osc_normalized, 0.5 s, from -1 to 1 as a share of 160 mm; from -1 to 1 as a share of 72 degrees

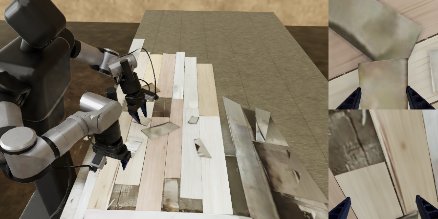R 314 -195 96, 0 0 -100, -96 27 0, 77. L 370 137 60, 32 -13 -94, -35 -93 1, 55. Camera 565 -887 875, -7 80 -59, 100 8 -1

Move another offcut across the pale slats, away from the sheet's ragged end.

[0.000, 0.000, 0.000, 0.000, 0.000, 0.000, -0.46, 0.388, -0.738, -0.082, 0.002, 0.001, 0.183, 0.06]
